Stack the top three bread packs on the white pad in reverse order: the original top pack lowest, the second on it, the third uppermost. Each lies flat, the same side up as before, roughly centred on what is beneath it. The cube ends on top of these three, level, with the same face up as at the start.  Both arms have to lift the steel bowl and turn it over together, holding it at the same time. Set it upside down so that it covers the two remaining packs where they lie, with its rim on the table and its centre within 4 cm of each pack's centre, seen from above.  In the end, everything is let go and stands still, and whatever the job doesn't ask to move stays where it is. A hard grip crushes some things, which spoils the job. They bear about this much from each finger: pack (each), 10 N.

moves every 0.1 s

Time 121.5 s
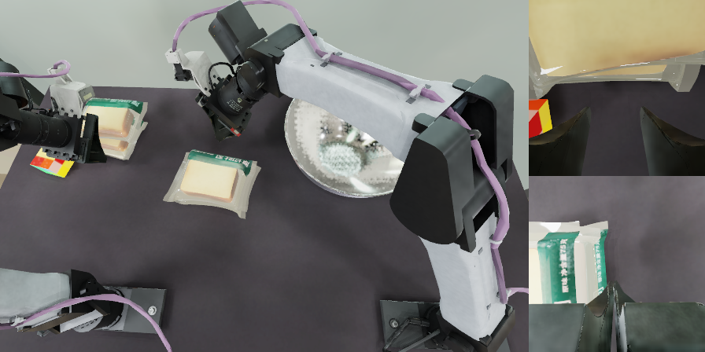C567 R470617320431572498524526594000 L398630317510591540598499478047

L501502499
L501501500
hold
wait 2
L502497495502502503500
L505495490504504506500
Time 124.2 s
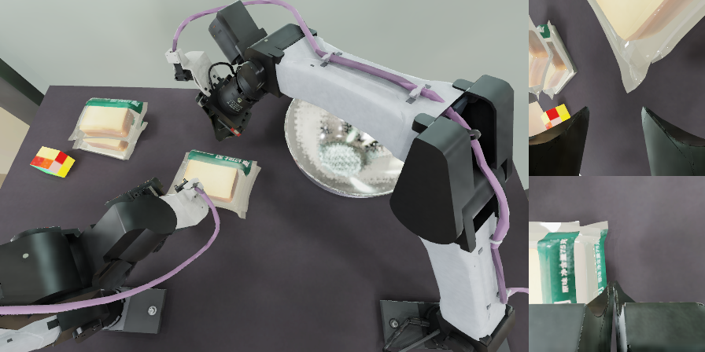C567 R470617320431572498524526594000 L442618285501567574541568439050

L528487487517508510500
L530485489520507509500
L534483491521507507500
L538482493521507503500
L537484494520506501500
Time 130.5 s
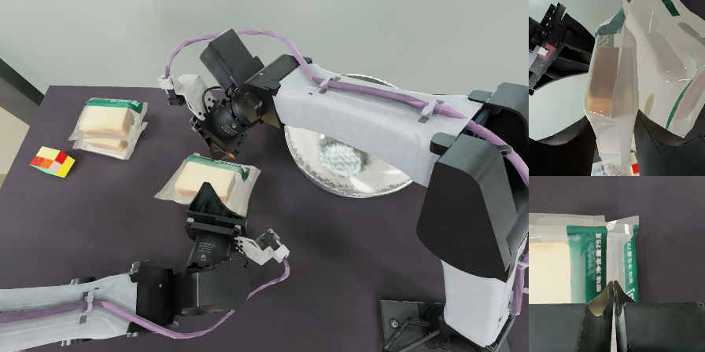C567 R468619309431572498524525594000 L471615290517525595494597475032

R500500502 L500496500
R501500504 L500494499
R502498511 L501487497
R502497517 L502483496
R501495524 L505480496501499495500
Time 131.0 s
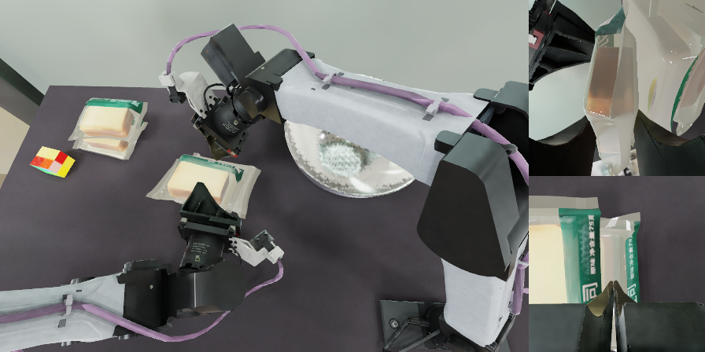C567 R469617310430572497524527593000 L468613289515527595488596474032

R499500522 L509482498502499493500
R500509518 L509482498502499493500
R500513515 L508483497501499495500
R500511516 L508481497501500494500
R500509518 L509481497502499493500
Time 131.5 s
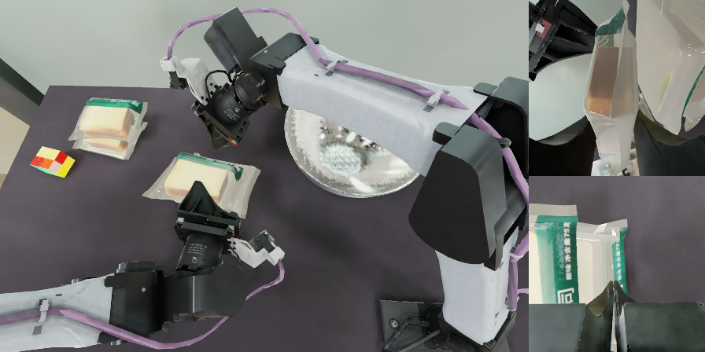C567 R469615314430571498524526594000 L469609288516527595490596474032

R500509518 L508481497502499494500
R500510517 L508482497502499495500
R501511514 L507483498502499494500
R500511512 L507486498502499494500
R499511510 L507489499501500495500
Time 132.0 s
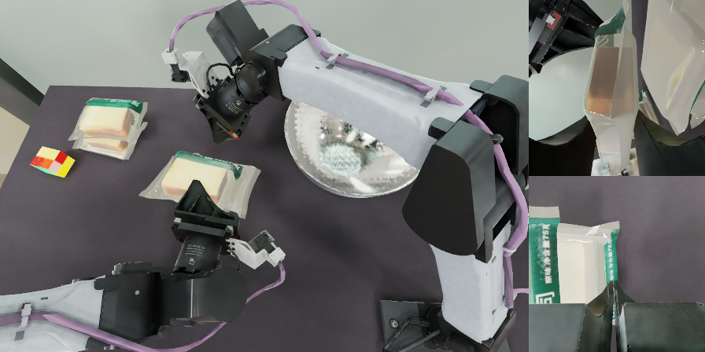C567 R470614317430571498524526594000 L469607288516527595490596474032

R499512509 L507490499501500495500
R499512509 L508490499501500495500
R500513509 L508491499501500496500
R501511507 L506493499501500497500
R501506505 L503496500
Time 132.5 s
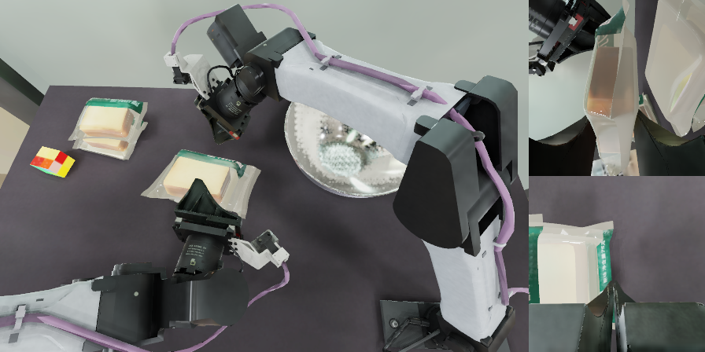C567 R470617319430572497524526594000 L470605288517526595494597475032

R500500503 L501498500
R499498502
hold
hold
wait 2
L495496503
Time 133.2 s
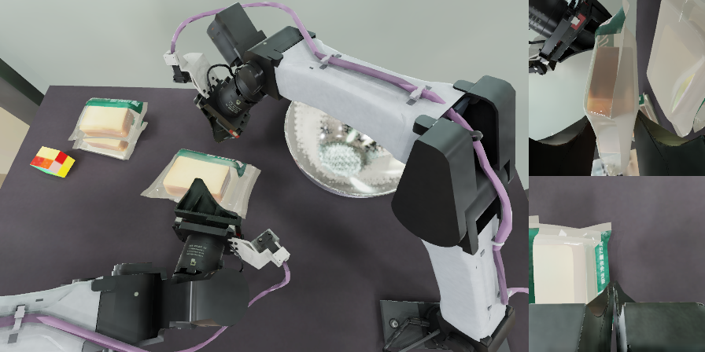C567 R469617319430572498523526594000 L470604288517525595495597476032

L489492507499499500500
L479489514
L470490521498499502500
L476498515497501505500
L475506516496502508500
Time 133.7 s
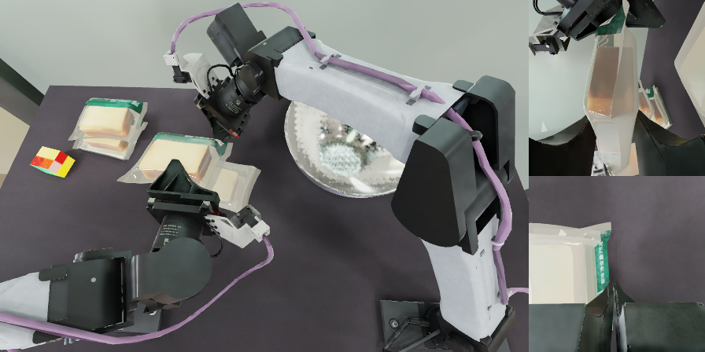C567 R469617319430572498523526594000 L462596294513523596502597476032

L473511519495503508500
L469511521495503508500
L471511521495505507500
L473513523495506507500
L474516523495506506500
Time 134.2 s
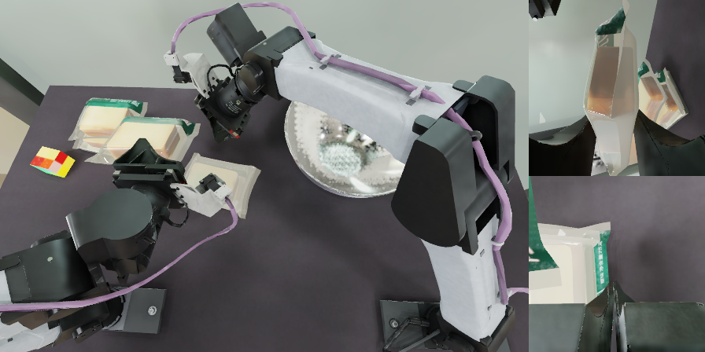C567 R469617319430572498524525594000 L446595304505526596502597474032

L477517523494508506500
L478517524494509506500
L480516523495510505500
L481516523495511504500
L482518523494511504500
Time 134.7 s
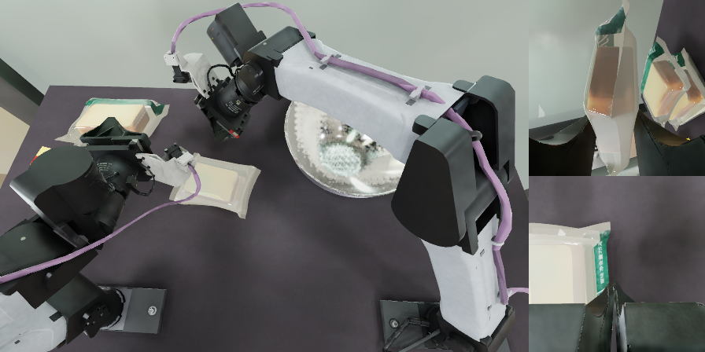C567 R469617319430572498524525594000 L430595314500528596501596472032

L482518523494512503500
L483517524494512503500
L483512525496513502500
L484505526498513500500
L484501528499513500500
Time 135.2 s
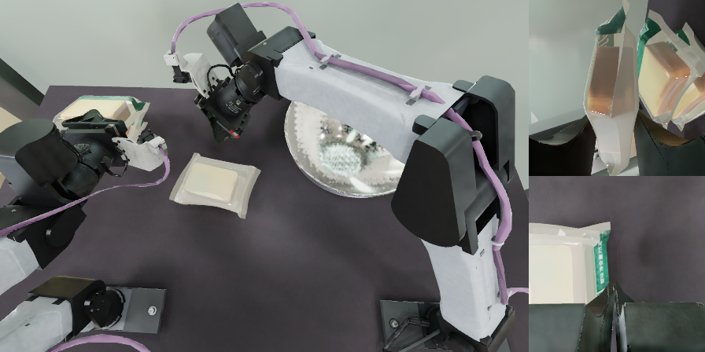C567 R469617319430572498524525594000 L416602324500536593499593464032

L484501529500513499500
L487503526500513500500
L490507523500512500500
L494508520501512500500
L495508517501511500500
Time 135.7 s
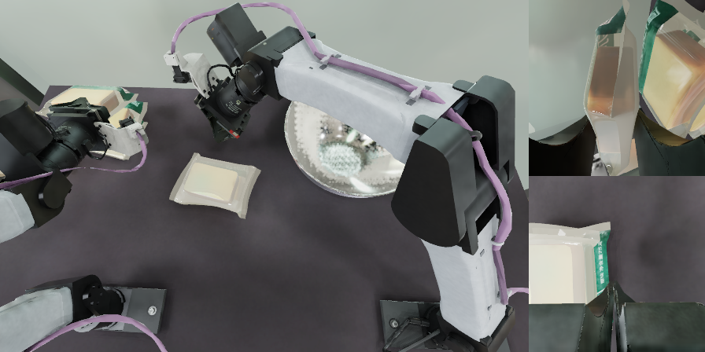C567 R469617319430572498524525594000 L406606333505538592498592462032

L499510512501509500500
L503509509501508500500
L504509506501507499500
L503507504501506499500
L503506502501506500500
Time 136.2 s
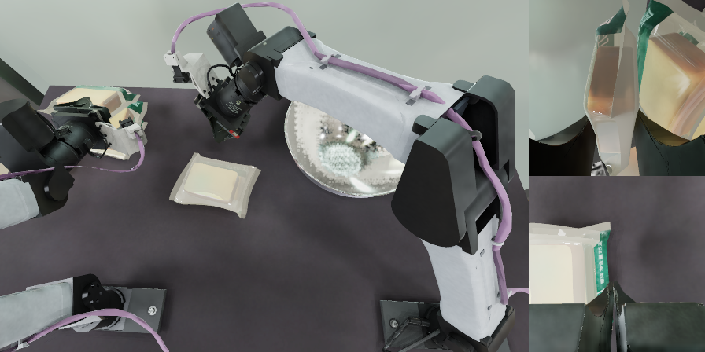C567 R469617319430572498524525594000 L405609336509538592498593462032

L504508501500505500500
L505510500500505500500
L505512499500505500500
L505512498500505500500
L505512496499505499500
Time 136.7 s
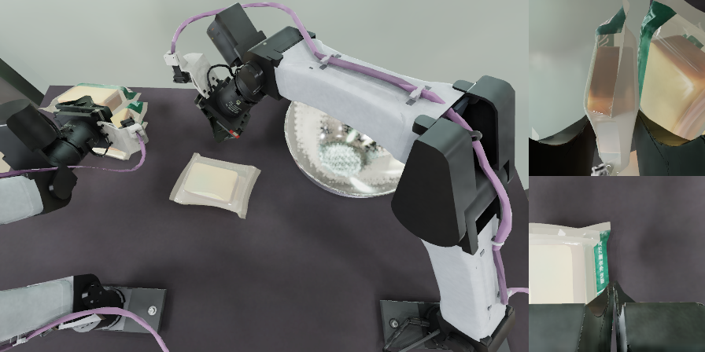C567 R469617319430572498524525594000 L404610338509536593497593464032

L505512494498504499500
L505511494498504499500
L505511494498504499500
L505511494498504499500
L505510494498504499500
